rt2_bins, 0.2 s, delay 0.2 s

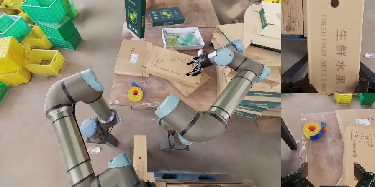R 419 -320 662, 13 58 -81, 99 -16 5, 88. L -274 -42 575, 7 -3 -100, -7 100 -3, 73. Camera -170 -31 1363, 47 3 -88, 7 -100 0

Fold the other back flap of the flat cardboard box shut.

0 128 128 128 128 128 128 0 120 125 125 124 129 128 155
